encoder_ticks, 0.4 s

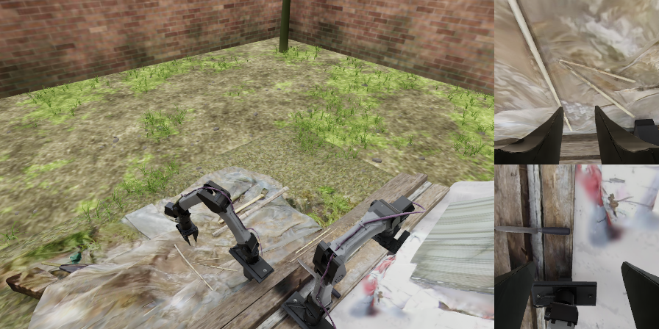R joints -12 86 110 -87 -5 -11, 275 -229 413, 45 0 -90, 0 -100 0, 87. L joints 113 121 78 -48 0 30, -153 485 89, 1 -2 -100, 99 -10 1, 33. Camera -523 -376 1310, 52 59 -62, 75 -66 0
1913,3030,3296,1053,1991,1928,87,3339,3429,2939,1498,2046,2384,33

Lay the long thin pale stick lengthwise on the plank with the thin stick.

1913,3030,3296,1053,1991,1928,87,3470,3442,2870,1597,2016,2441,38
